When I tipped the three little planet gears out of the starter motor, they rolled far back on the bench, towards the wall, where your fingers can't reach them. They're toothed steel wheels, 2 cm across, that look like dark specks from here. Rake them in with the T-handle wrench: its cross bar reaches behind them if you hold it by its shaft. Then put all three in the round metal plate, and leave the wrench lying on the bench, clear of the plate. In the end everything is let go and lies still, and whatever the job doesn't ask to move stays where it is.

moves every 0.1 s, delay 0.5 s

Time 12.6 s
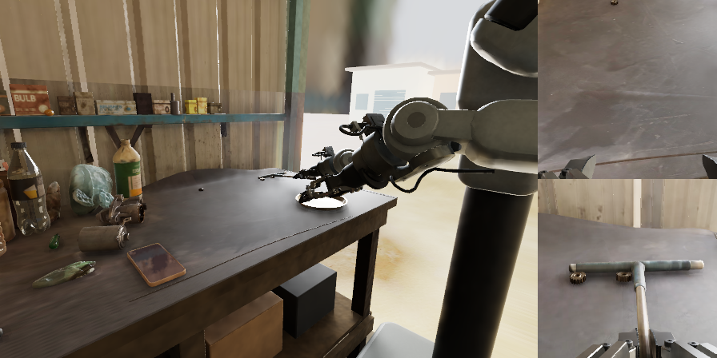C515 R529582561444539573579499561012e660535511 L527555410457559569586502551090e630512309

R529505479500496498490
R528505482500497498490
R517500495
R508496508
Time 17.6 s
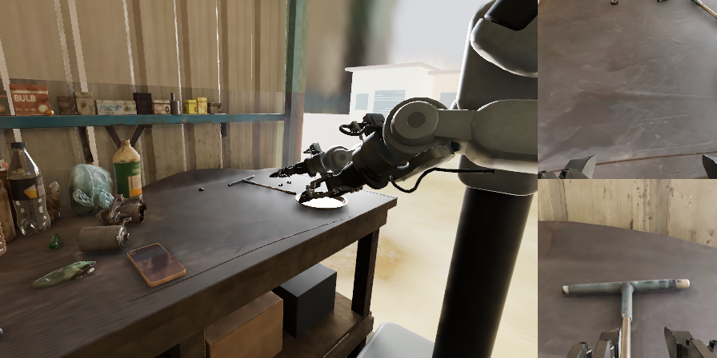C515 R504577544426538556561499580037e649528515 L527555410457559569586502551090e630512309

R529493514494495491500e518470522
R512493509499498497500e508486509
R502496502
hold
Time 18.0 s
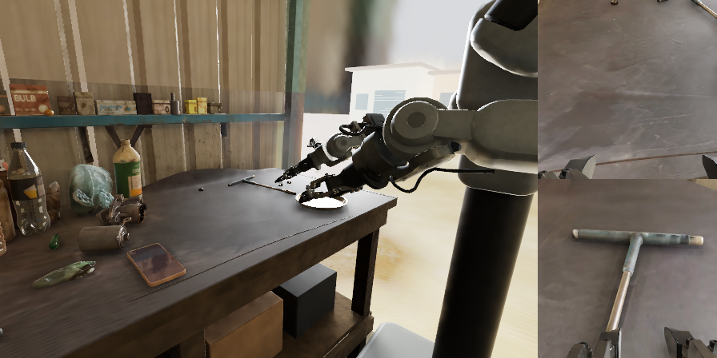C515 R511582546428559537545498589037e654518525 L527555410457559569586502551090e630512309

R499498500
R498498500
R498498499
R499498500
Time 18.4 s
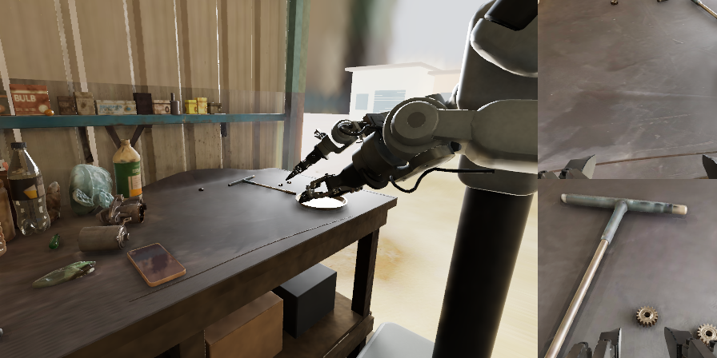C515 R521581550433569528538500592037e660507534 L527555410457559569586502551090e630512309

R499498499
hold
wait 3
R490504507
R481508514500501499500
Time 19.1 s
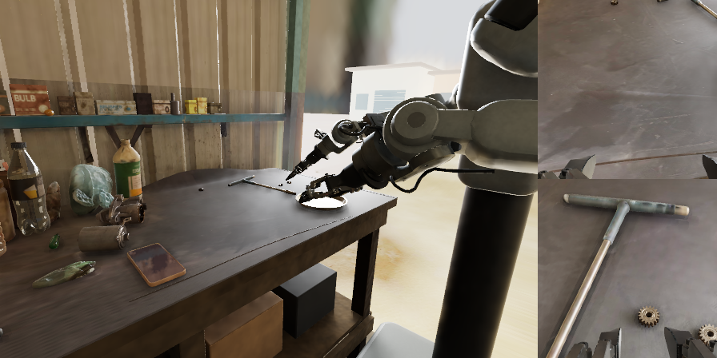C515 R521581550433569527538500593037e660507534 L527555410457559569586502551090e630512309

R480512514
R482514510
R491518505e485497497
R497518502e490497499
R500513501
R500507500
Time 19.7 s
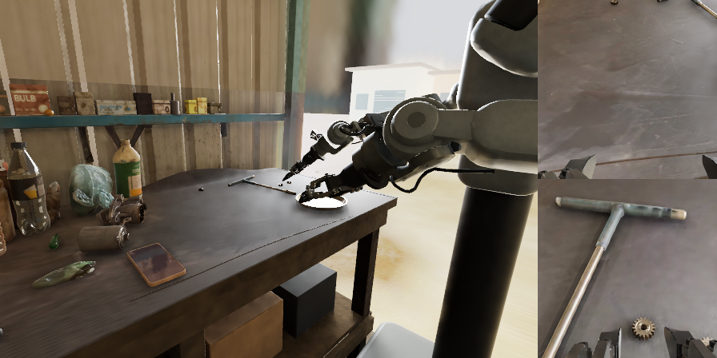C515 R516583553433569528539500592037e656507533 L527555410457559569586502551090e630512309

R500503500499500500462
R501502500499500500462
R501501501500500500474
R501501500500500500482
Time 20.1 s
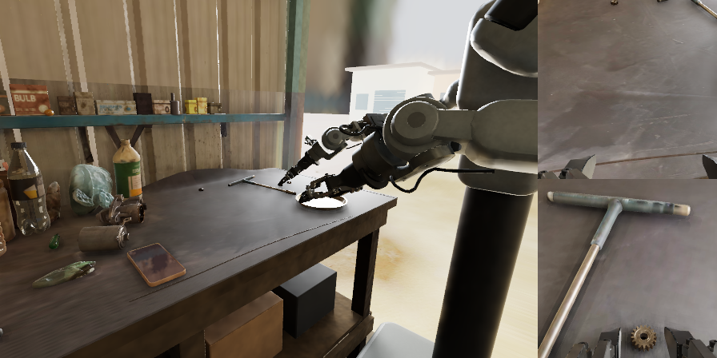C515 R513589555434569528539500592037e650507531 L527555410457559569586502551090e630512309

R501494500500500500482
R501487500500500500482
R504471495e507484510
R507460489e512479513
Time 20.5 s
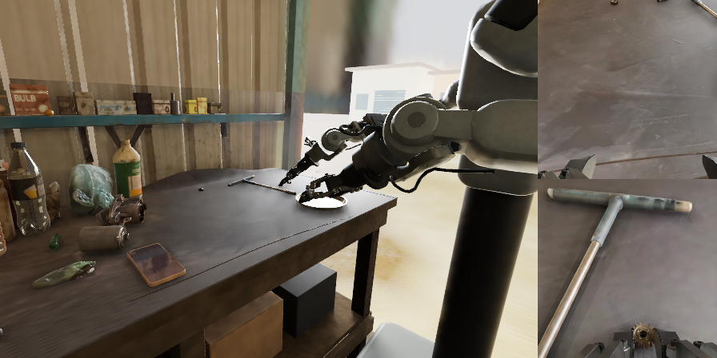C515 R512589555433569528539500592019e649507531 L527555410457559569586502551090e630512309

R504472493
R501490499
R502501501
hold
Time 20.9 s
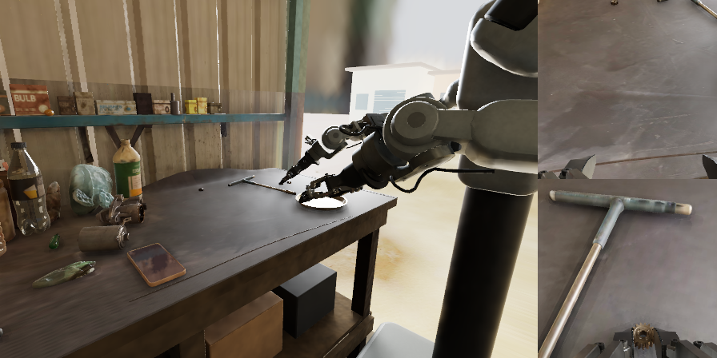C515 R513586554434570528539500592019e650506532 L527555410457559569586502551090e630512309

hold
R503500495500498500490e504499501
R510500481501493500490e514498504
R521502461502486500490e527495507
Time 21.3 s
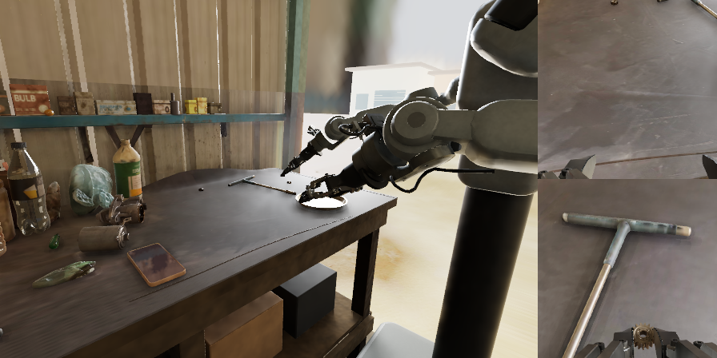C515 R514578552433569528539500592019e654501535 L527555410457559569586502551090e630512309

R535505443502480500490e538493509
R547506431501477499490e545491509
R554505426499477499490e547489507
R555503427498479499490e543489505
R549501439498484499490e535491502
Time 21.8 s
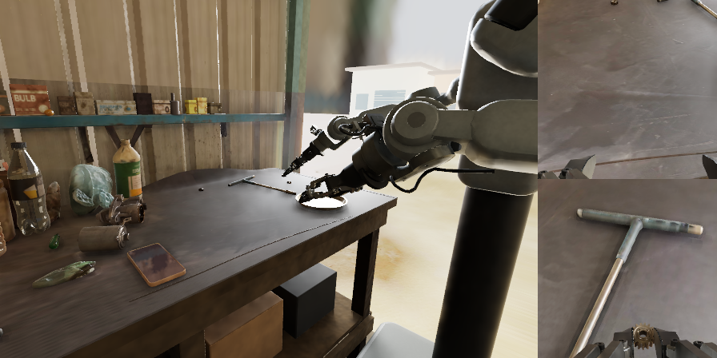C515 R517577546431568524532499595019e657500536 L527555410457559569586502551090e630512309

R532500461498490499490e523494501
R514500485499496500490e510497500
R503500498
R501500500
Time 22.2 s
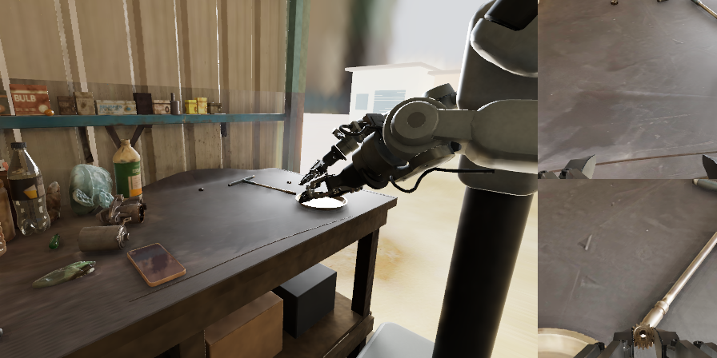C515 R537579514427569498496499600019e674497539 L527555410457559569586502551090e630512309

hold
hold
hold
hold
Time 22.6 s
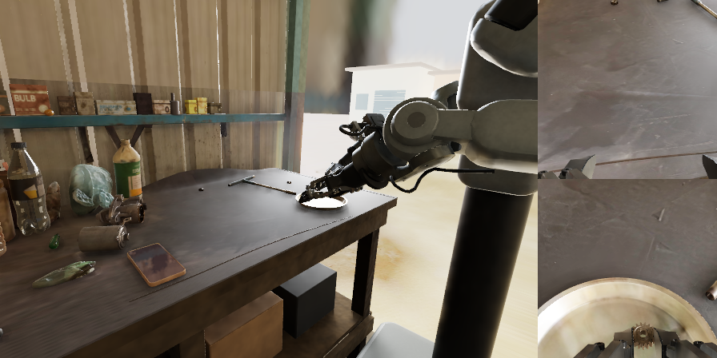C515 R545579504428569491487500599019e681495540 L527555410457559569586502551090e630512309

R495508498
R490517497
R492522496
R496520497
R499513498
R500507499
R500502499500499499520
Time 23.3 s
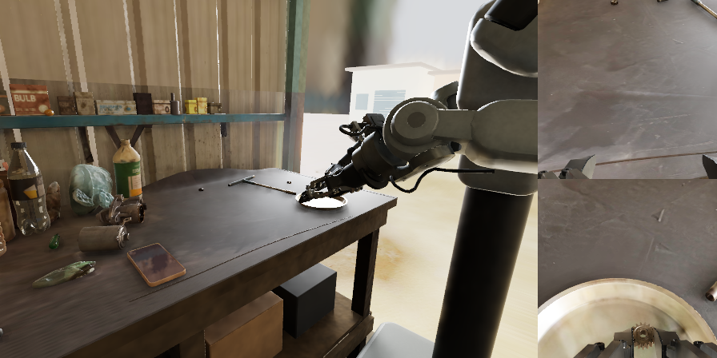C515 R544580504428568491487500599019e680495539 L527555410457559569586502551090e630512309

R500501500500499499520e496496502
R499494501501500500516
R499488501501500500505
R504474500
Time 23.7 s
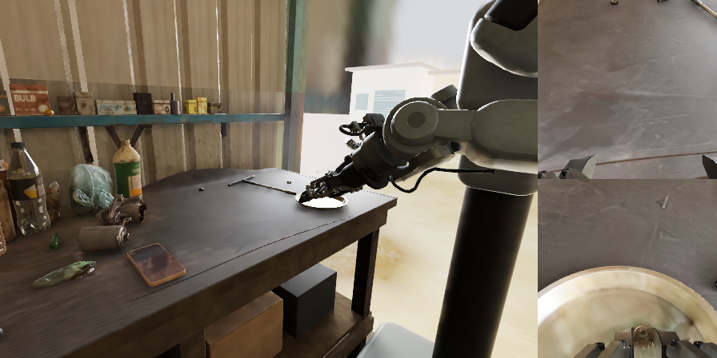C515 R543586503428569491487500599019e677498539 L527555410457559569586502551090e630512309

R508461503
R505471504
R500488504
hold
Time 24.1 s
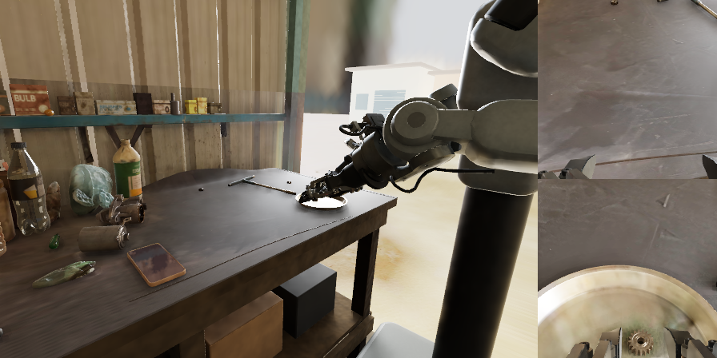C515 R543586503429569491486500599036e677497539 L527555410457559569586502551090e630512309

hold
hold
R494502514500504500500e498501500
R481506549500512500500e491504499
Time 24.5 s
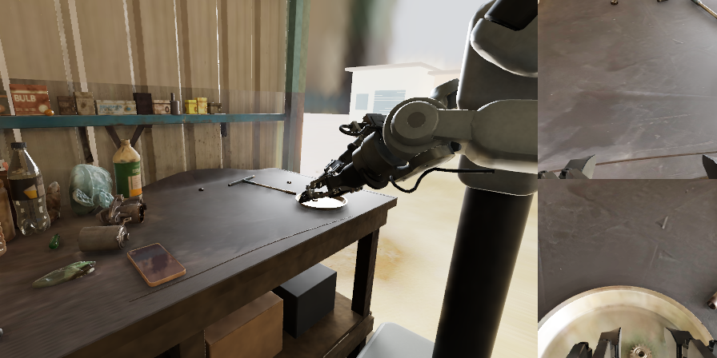C515 R545575503428569490486499599037e680493540 L527555410457559569586502551090e630512309

R469510589501522500500e482507499
R467511615501528501500e476509498
R474509616500529501500e474510497
R485507600500526500500e477509496
R492504563499517501500e483507497
R496503524499507501500e492503498
